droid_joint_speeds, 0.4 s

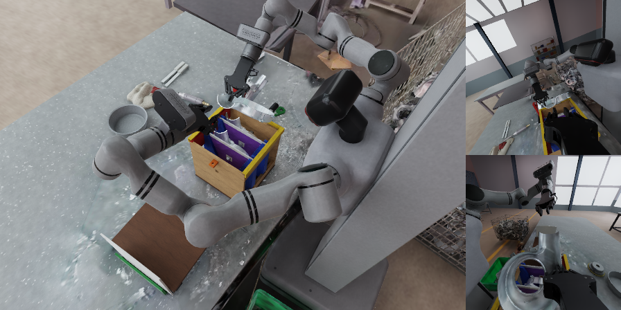R joints 62 79 -96 -63 -66 -85 118, 382 2 345, -4 84 -54, 100 7 3, 4. L joints -49 -58 81 50 47 111 -93, 331 164 455, -4 -91 -42, -92 19 -34, 25. Camera -27 595 1090, 31 -46 -83, -83 -56 0

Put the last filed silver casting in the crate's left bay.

[0.12, 0.12, 0.01, 0.02, -0.05, 0.17, -0.03, 1.00, 0.00, 0.00, 0.00, 0.00, 0.00, 0.00, 0.00, 0.61]
